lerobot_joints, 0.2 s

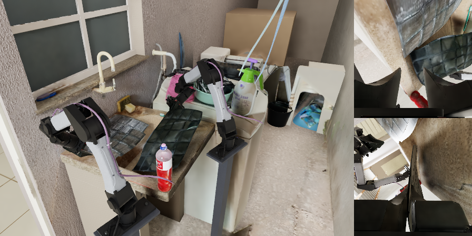R joints -12 120 82 -61 -59 8, 349 -234 98, 11 86 -50, -38 -43 -82, 3. L joints 8 109 77 -46 43 -8, 366 240 95, 25 -65 -71, 10 -72 69, 43. Camera -551 606 795, 61 -61 -51, -71 -71 0
{"right_j1.pos": -12.2, "right_j2.pos": 120.4, "right_j3.pos": 82.2, "right_j4.pos": -60.8, "right_j5.pos": -59.5, "right_j6.pos": 8.5, "right_grip.pos": 4, "left_j1.pos": 7.8, "left_j2.pos": 109.1, "left_j3.pos": 77.2, "left_j4.pos": -46.1, "left_j5.pos": 43.0, "left_j6.pos": -8.5, "left_grip.pos": 50}

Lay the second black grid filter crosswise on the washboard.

{"right_j1.pos": -11.3, "right_j2.pos": 121.3, "right_j3.pos": 83.1, "right_j4.pos": -60.4, "right_j5.pos": -62.1, "right_j6.pos": 8.2, "right_grip.pos": 0, "left_j1.pos": 7.8, "left_j2.pos": 109.1, "left_j3.pos": 77.2, "left_j4.pos": -46.1, "left_j5.pos": 43.0, "left_j6.pos": -8.5, "left_grip.pos": 50}
